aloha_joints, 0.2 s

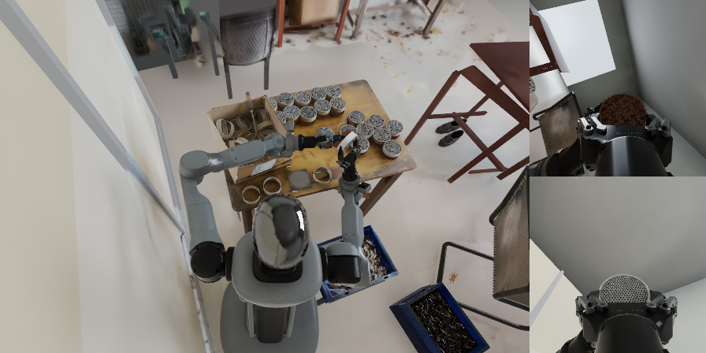R joints -54 69 35 91 77 31 -60, 481 -290 342, 36 25 90, 70 -71 -9, 91. L joints 149 74 -109 -77 -154 22 34, 487 -289 334, -7 -98 20, -34 21 91, 81. Camera -187 43 1271, 48 -1 -88, 0 -100 1
[2.607, 1.297, -1.903, -1.347, -2.680, 0.388, 0.586, 0.80, -0.935, 1.202, 0.609, 1.580, 1.341, 0.542, -1.052, 0.90]

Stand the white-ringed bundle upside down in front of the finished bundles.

[2.607, 1.297, -1.902, -1.348, -2.680, 0.390, 0.586, 0.39, -0.937, 1.209, 0.614, 1.584, 1.333, 0.537, -1.051, 0.50]
